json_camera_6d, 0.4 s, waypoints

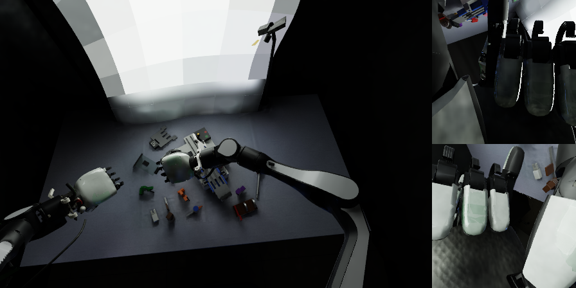R -125 75 843, -4 57 82, 94 -25 22, 41, tips 51 107 66, 57 44 73, 21 75 0, 32 74 -16, 44 72 -32. L -355 159 769, 15 53 83, 71 -65 28, 51, tips 36 -112 69, 39 -39 77, 15 -76 5, 30 -74 -7, 46 -73 -20. Camera 953, 0 -45 -89
{"right": {"position": [-0.125, 0.075, 0.843], "rotation": [-0.326, -0.781, 0.533, 0.945, -0.247, 0.216], "gripper": 0.041, "thumb": [0.051, 0.107, 0.066], "index": [0.057, 0.044, 0.073], "middle": [0.021, 0.075, 0.000], "ring": [0.032, 0.074, -0.016], "little": [0.044, 0.072, -0.032]}, "left": {"position": [-0.355, 0.159, 0.769], "rotation": [-0.693, -0.546, 0.472, 0.705, -0.650, 0.283], "gripper": 0.051, "thumb": [0.036, -0.112, 0.069], "index": [0.039, -0.039, 0.077], "middle": [0.015, -0.076, 0.005], "ring": [0.030, -0.074, -0.007], "little": [0.046, -0.073, -0.020]}}

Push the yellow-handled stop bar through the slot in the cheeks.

{"right": {"position": [-0.156, 0.102, 0.881], "rotation": [-0.343, -0.778, 0.527, 0.939, -0.291, 0.182], "gripper": 0.037, "thumb": [0.051, 0.107, 0.066], "index": [0.057, 0.043, 0.073], "middle": [0.021, 0.075, 0.000], "ring": [0.032, 0.074, -0.016], "little": [0.044, 0.072, -0.032]}, "left": {"position": [-0.352, 0.159, 0.769], "rotation": [-0.686, -0.545, 0.482, 0.709, -0.651, 0.272], "gripper": 0.057, "thumb": [0.036, -0.111, 0.069], "index": [0.039, -0.039, 0.077], "middle": [0.016, -0.076, 0.005], "ring": [0.030, -0.074, -0.007], "little": [0.046, -0.073, -0.020]}}
